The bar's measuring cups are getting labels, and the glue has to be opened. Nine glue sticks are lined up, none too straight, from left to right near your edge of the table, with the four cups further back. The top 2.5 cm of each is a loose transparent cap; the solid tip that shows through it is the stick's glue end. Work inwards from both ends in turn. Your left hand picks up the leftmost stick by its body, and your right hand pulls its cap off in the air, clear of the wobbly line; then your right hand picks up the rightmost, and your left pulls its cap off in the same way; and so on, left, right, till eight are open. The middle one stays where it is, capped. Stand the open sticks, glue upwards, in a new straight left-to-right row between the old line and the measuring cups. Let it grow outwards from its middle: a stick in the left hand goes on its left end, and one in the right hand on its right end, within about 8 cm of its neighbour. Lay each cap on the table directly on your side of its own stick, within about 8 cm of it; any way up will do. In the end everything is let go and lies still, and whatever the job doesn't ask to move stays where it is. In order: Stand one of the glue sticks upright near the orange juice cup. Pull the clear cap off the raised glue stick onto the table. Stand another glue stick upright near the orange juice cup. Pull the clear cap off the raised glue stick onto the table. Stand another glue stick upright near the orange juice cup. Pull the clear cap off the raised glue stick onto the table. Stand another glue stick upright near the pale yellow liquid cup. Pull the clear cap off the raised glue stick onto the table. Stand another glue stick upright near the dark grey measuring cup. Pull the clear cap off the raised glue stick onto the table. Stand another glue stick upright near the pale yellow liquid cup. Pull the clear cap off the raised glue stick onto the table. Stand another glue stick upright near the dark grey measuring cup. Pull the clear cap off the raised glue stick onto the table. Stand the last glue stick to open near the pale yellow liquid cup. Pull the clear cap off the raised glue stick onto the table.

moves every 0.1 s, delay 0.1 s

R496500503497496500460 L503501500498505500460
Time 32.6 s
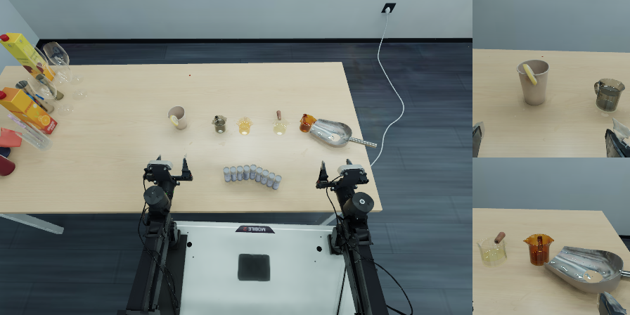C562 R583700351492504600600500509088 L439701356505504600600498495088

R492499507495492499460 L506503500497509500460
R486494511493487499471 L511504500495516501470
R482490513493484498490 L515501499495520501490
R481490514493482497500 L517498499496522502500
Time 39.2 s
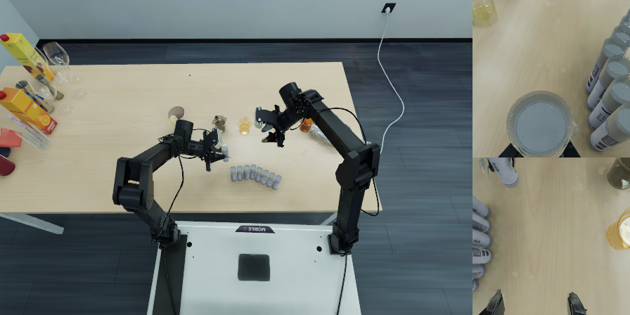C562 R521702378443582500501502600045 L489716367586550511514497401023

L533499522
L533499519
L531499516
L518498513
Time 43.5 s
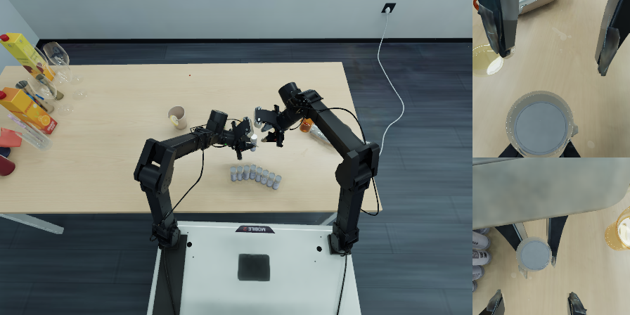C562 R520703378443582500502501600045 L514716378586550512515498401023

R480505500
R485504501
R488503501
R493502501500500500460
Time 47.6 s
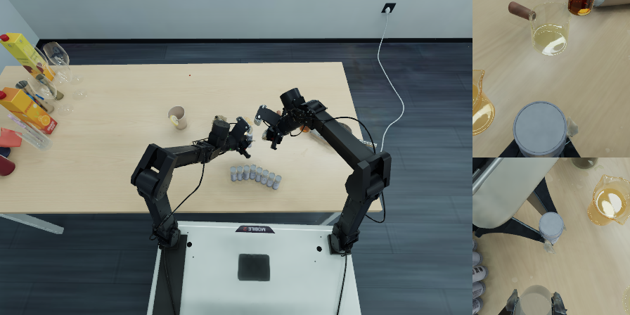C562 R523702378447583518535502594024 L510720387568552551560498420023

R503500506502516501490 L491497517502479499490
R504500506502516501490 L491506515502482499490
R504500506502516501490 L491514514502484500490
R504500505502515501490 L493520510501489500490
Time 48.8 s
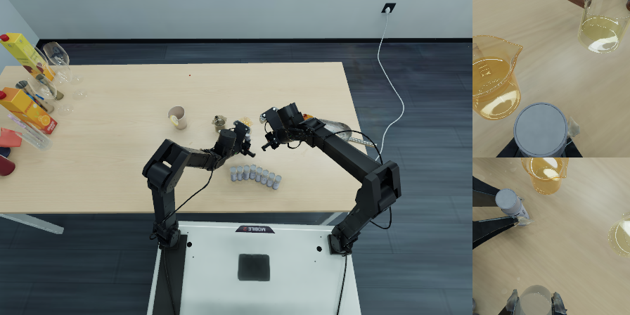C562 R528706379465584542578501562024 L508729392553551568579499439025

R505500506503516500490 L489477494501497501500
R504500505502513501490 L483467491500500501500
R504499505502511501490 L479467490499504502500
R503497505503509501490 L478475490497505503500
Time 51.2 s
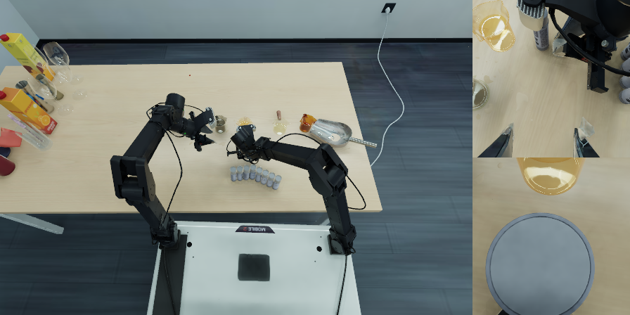C562 R506736384491583554599500516024 L473705379565574516524499403043

R501501503502501499514
R502501503501501499512
R501500503
R501499503
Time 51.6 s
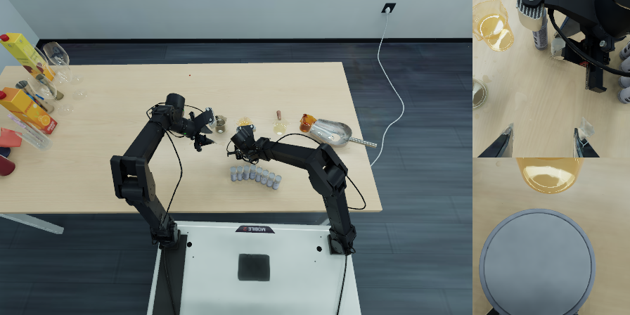C562 R506736384491584554599499516037 L473705378565574515524499403043

R501499503
R501499504
R500486502
R500472500
R501460498
R501455497503500500500
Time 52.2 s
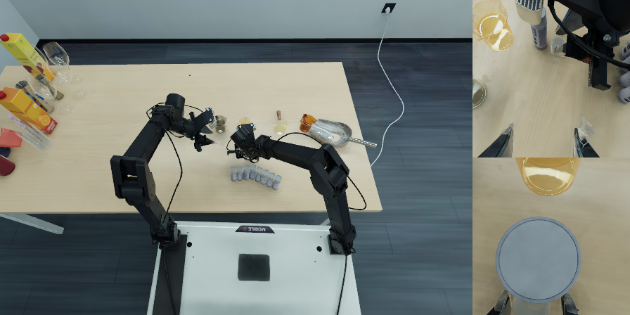C562 R507732383492584554599499517037 L473705378565574515524499403043

R502457496
R502473498
R509477492504495500500
R517476486506490500500
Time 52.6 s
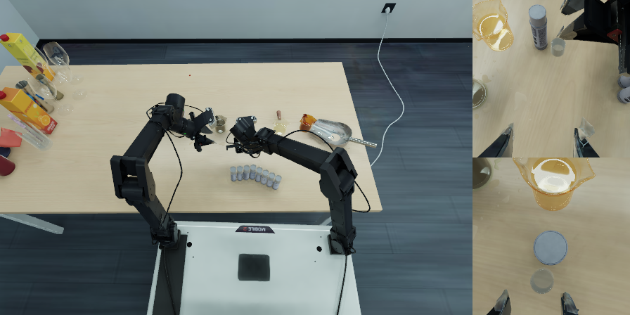C562 R507719381491583554598499518037 L473705378565574515524499403043

R513474488506490502500
R512482488508487503508
R518493483508483503508
R522494480509480503505
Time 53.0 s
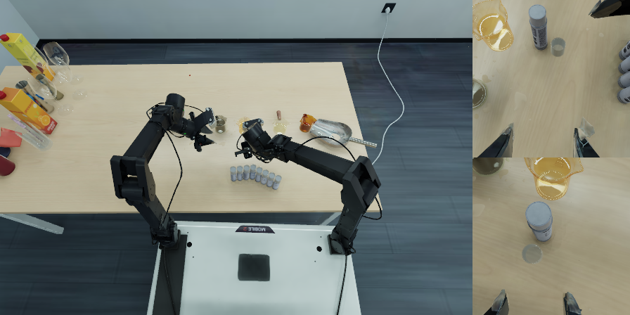C562 R514714373481580557595499532042 L473705378565574515524499403043

R519490482510479505500
R518491481510479506500
R519492480509479506500
R519491480509479506500
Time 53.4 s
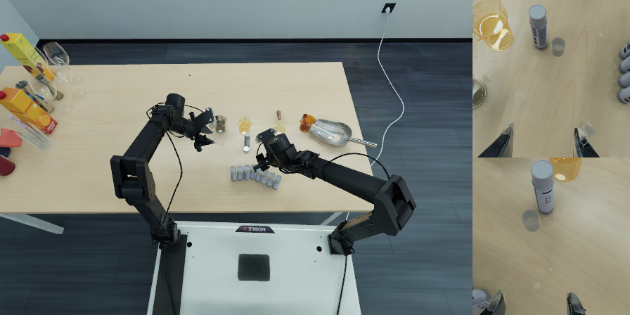C562 R523713364463574556584501554045 L473705378565574515524499403043

R519491480509479506500
R520492479509479506500
R520493478508478507500
R519493476508478507500
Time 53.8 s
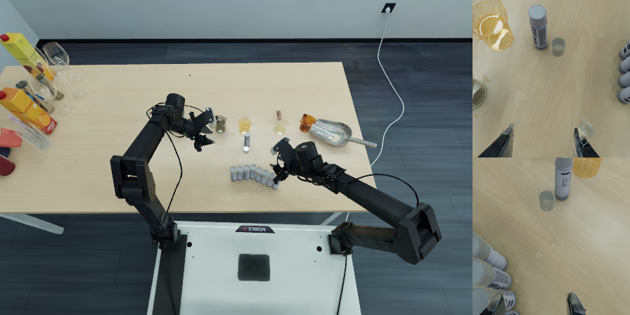C562 R533711355445567550568502573045 L473705378565574515524499403043

R520494475507478507500
R521496474506477507500
R521497473505477507500
R517508473504478507500
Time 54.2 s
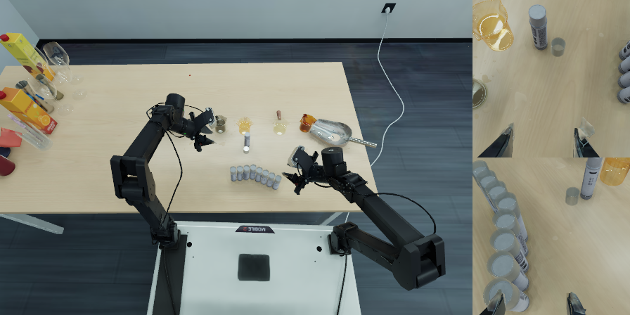C562 R542710347428557539549502587045 L473705378565574515524499403043

R512518476504480506500
R506517483503486504500
R500514492503491503500
R497514498503495502500
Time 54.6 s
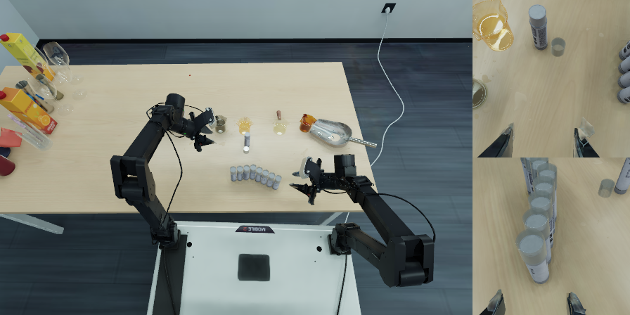C562 R547716339419552525531503595045 L473705378565574515524499403043

R497515500502497502500
R497511502503498502500
R496508501502498502500
R496506501502499502500
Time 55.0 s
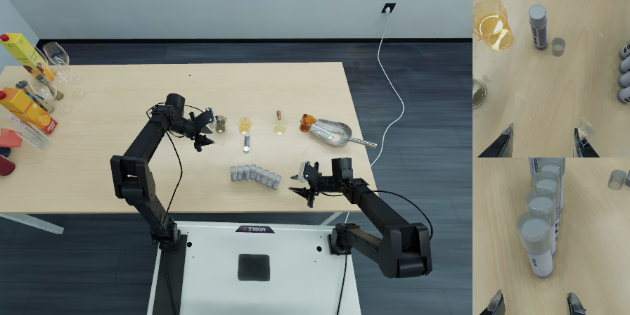C562 R546722338418551524529502596045 L473705378565574515524499403043

R497505501
R497505502
R497505502
R497505501
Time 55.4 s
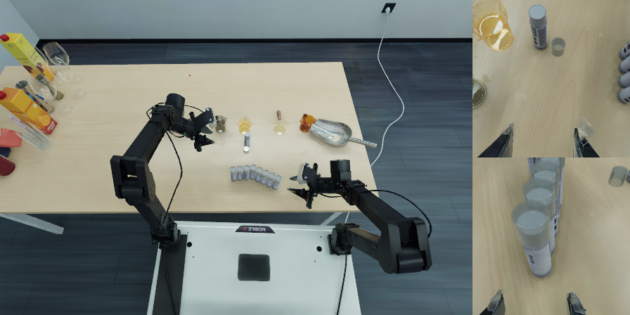C562 R546724339417551524529501596045 L473705378565574515524499403043

R498503501
R498500501
R499499501
hold
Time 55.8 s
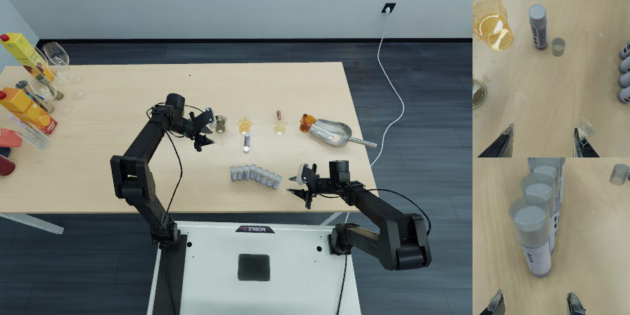C562 R546726339417550524529501596045 L473705378565574515524499403043

hold
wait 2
R498499500
R498499500
hold
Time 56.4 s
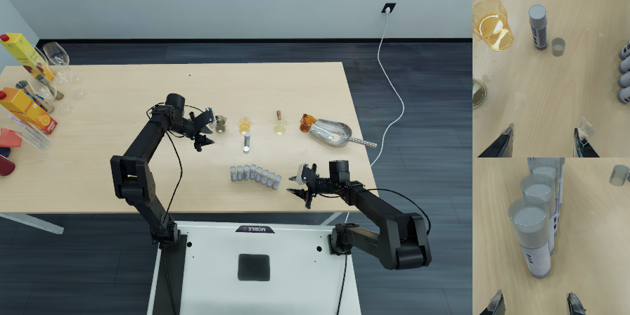C562 R546726339417550524529501596045 L473705378565574515524499403043

hold
hold
R490503502 L506499500499502501500
R479506505 L513498500499504502500
R475508509 L522497500499507503500
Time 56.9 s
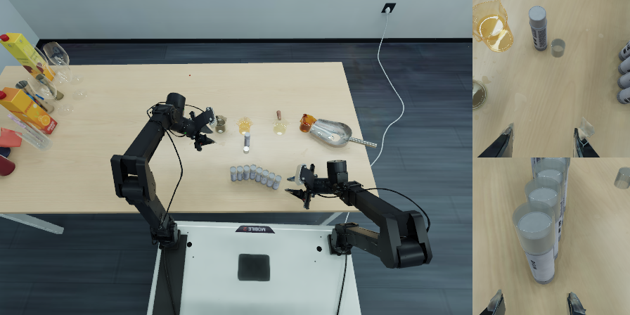C562 R544726339416549523527501596045 L473705378565574514524498403043

R476508512 L525497500499508505500
R482506511501503499500 L529497500499509506500
R487504510502503499500 L531496500499509507500
R494502508502502499460 L531497500500509507500
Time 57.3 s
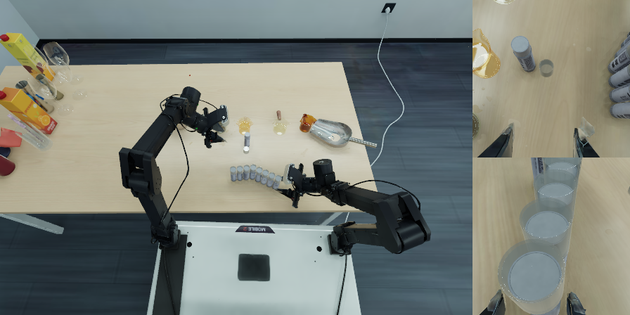C562 R534729340416550522526502596045 L485702379564577506511498401043

R498500506501502499460 L528499500500508506500
R500499504501502499469 L524501500499506505500
R501499504501501499478 L521502500499504505500
R507487504501501499478 L518503500500502504500
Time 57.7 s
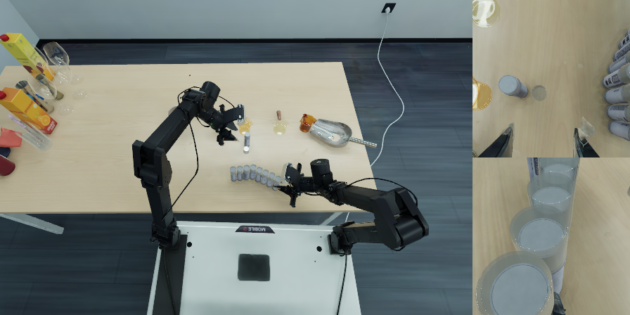C562 R533730341416550522527502596023 L497701379560580499500498400043

R512474504501501500478 L516504500500501503500
R513468512 L510504501
R512472518500498500490 L507503502
R512475521 L504502502
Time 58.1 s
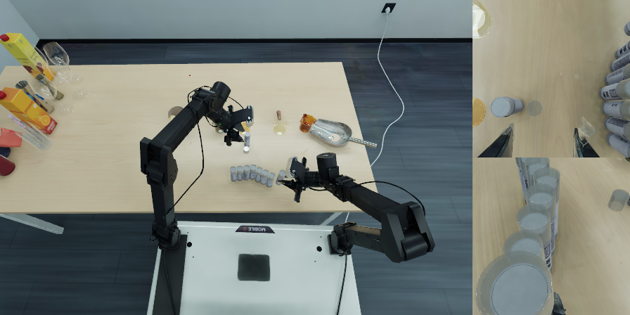C562 R537721345417549524528501596023 L503702378558581496497497400043

R506485525500497499490 L502501502
R500494531499497499490 L500501502
R497497536500497500490 L499502502
R498496525 L499502502
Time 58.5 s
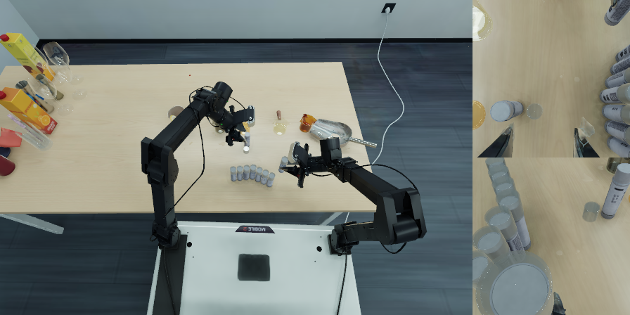C562 R538716354416551522526502596023 L504702378558581496497497400043

R489496521501498500490 L499501502
R480497523501497500490 L499502502
R475497530 L499502502
R485498522 L499501502
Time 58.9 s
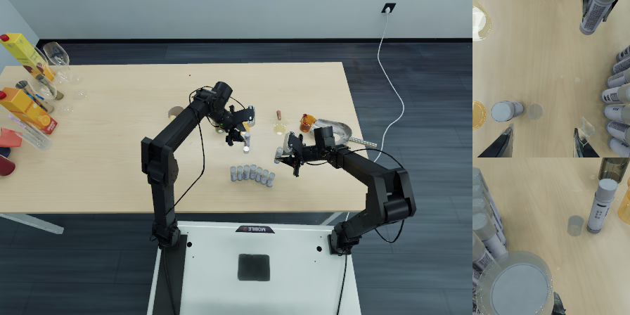C562 R535715364415550519523502597023 L504702378558581496497497400043

R481497517501500500490 L499501502
R473498516 L499501502
R468498518501499499490 L499501501
R479497514 L499501501
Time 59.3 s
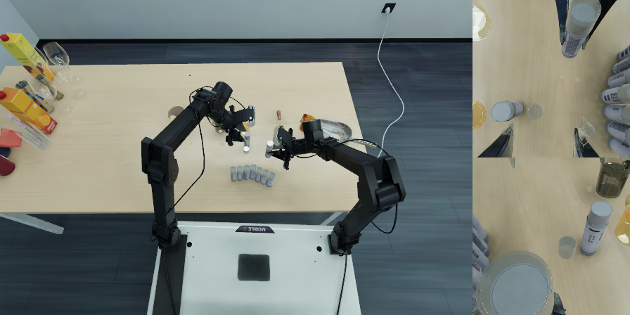C562 R526716370415550517521503598023 L504702378558581496497497400043

R484497513
R484498511
R484498512
R486497509502500500490
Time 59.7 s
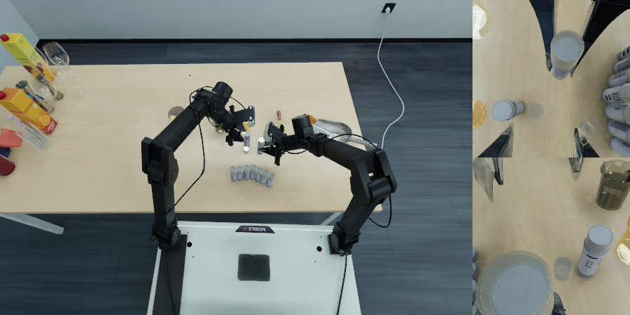C562 R517716375415551516520503598023 L504703379558582497498498400043

R490497509
R495497507
R495497507
R494497507
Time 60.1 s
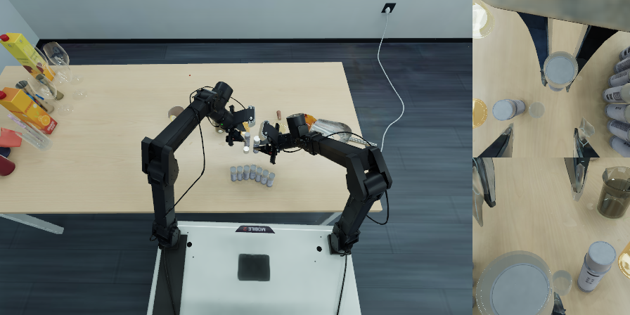C562 R514716376415551515519503598023 L504703379557582497498498400043

R492497507
R492497507
R493497507
R496497506
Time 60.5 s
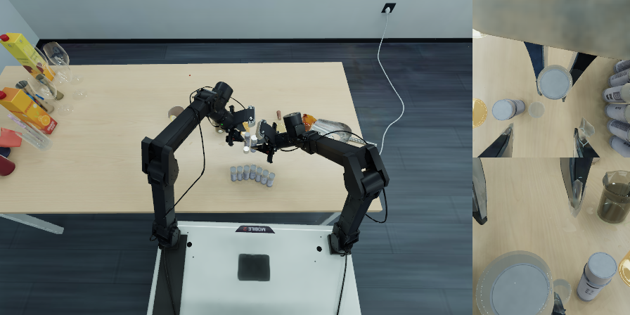C562 R511716377415551515519503598023 L504703379557582497498498400043

R498497506
R500496505
R500496505
R500497504
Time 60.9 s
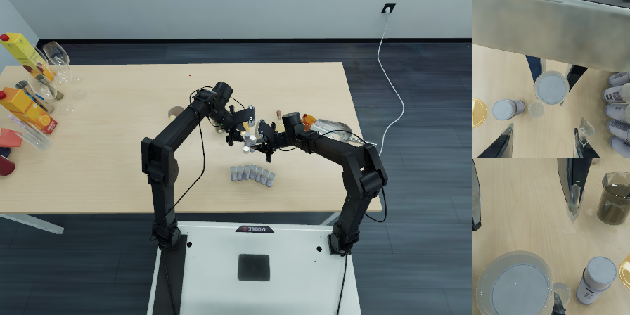C562 R511716377415551515519503598023 L503703379557582497498498400043

R500496504
R500496504
R500497504
R500497504
R500496504
R500497504
R500497504
R500497504
R500497504
R500497504
R500497503
R500497502
R500497501
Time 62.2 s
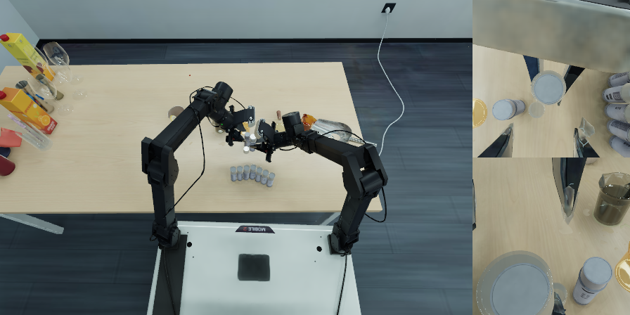C562 R511716378415551516520502598023 L503703379557582497498498400043

R500498501
R500498501
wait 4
L508502500
L515503500
L520505500
L519506502
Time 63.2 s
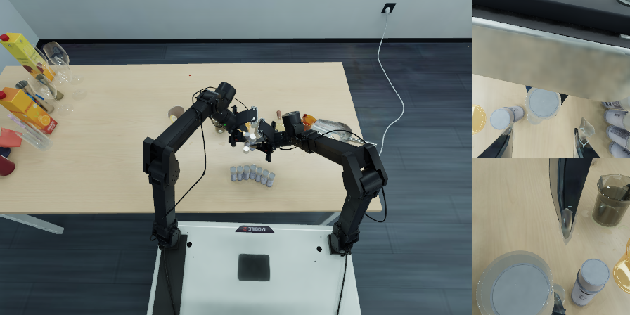C562 R511716378415551516520501598023 L507703378557582497498498400043

L515506502
L512504502
L507503502500500500460
L503502502500500500460
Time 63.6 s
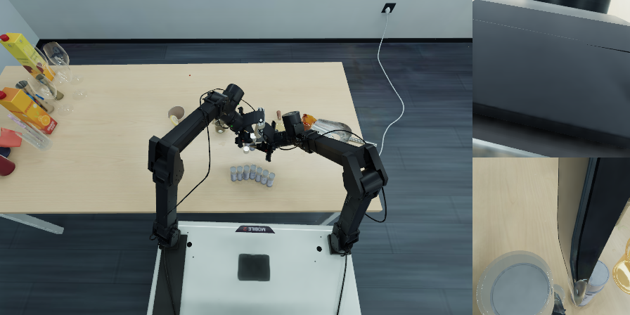C562 R511715378415551517520501598023 L512704378557582497498498400037

L501502502500500500470
L501502501499500500476
L501502501499500500476
L500502501499500500476
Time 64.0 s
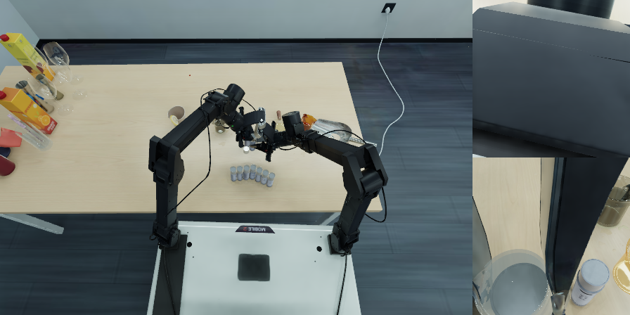C562 R511716378415551517520501598023 L512704378557582498498499400025

L500502501
L501502501
L500494501
L500486501
L500482500
L500484500
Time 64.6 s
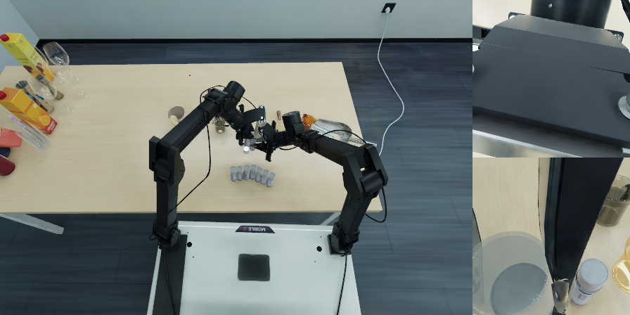C562 R511715379415551517520501598023 L512700378558582498498499400025

L500492499
hold
L501503499
L501503500
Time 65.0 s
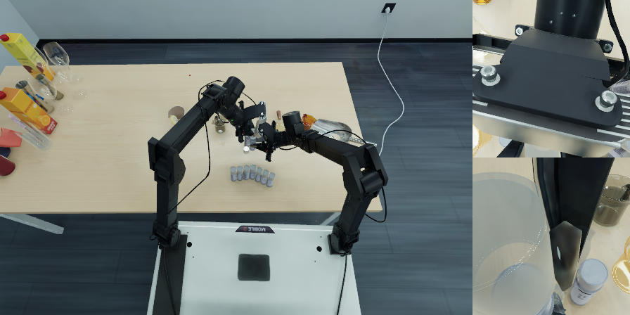C562 R511715379416551517520501598023 L512697378558582498498499400025

L501503500
L501502500
L501502500
L501502500
L501502500
L501502500
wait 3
R502502504500504500490 L490502500500496500490
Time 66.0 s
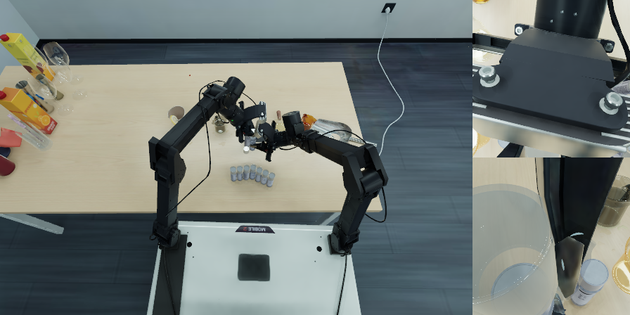C562 R511715379415551517520501598023 L512697378557582498498498400025

R505503508500509500490 L480503500500493500490
R509505515500515500490 L477502502501488500490
R511505521501520500490 L479501505502484500490
R513505523501522499490 L486502505502481500490
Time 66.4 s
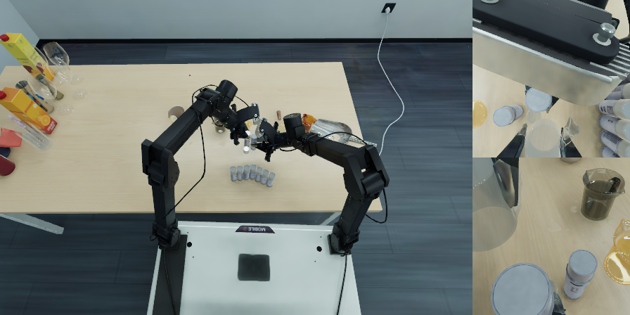C562 R512716380417550523527502596023 L507699378557582500505497400025

R513505524501523499490 L491503506502480500490
R512504522501521500490 L493503506502480500490
R512505520500519500490 L494503505502480500490
R511511518501517500490 L493503505502480499490
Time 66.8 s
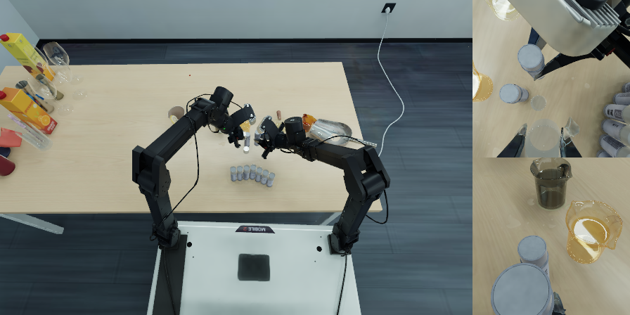C562 R516719388427551545552501585023 L502701378554583515531498405025

R510519515501515500490 L493502506502480499490
R507525510500510500490 L493502506502480500490
R505524508500507500490 L493503506502480500490
R503517506501504500490 L492503505502479500490
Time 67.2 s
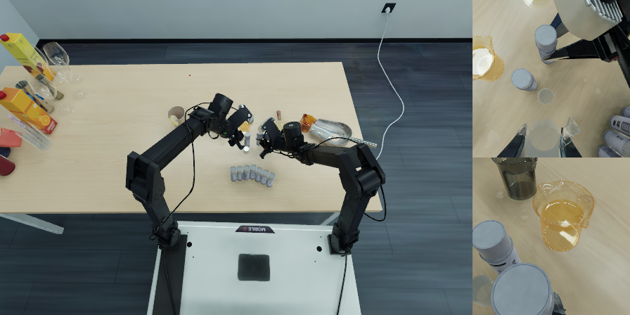C562 R519725391433551554563501577023 L500703378549583526550498413025

R503514505501503499490 L492503506502479500490
R502507504 L492502506502479500490
R502505503 L492503506502480499490
R502503503501502499522 L491503505502479499490
